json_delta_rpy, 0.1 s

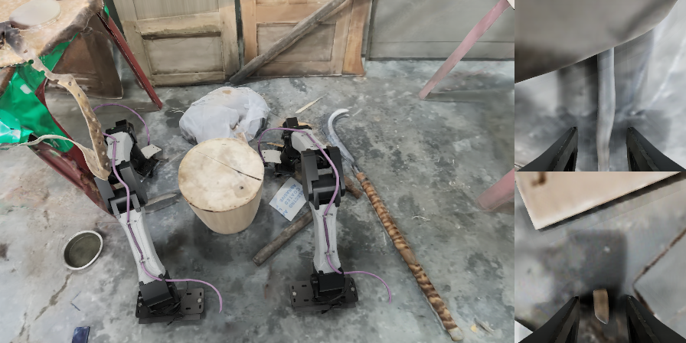R 448 -138 14, 4 33 -94, 100 -8 1, 35. L 479 375 13, 2 0 -100, -57 -82 -1, 36. Camera -127 -43 968, 52 -1 -85, -6 -100 -2

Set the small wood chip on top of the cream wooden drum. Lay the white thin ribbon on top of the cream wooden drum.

{"right": {"position": {"x": 0.8, "y": -0.4, "z": -0.7}, "rotation": {"roll": 0.0, "pitch": -0.2, "yaw": 0.0}, "grip": 0.33}, "left": {"position": {"x": 0.5, "y": 0.7, "z": 0.1}, "rotation": {"roll": -0.1, "pitch": -0.1, "yaw": 0.1}, "grip": 0.34}}
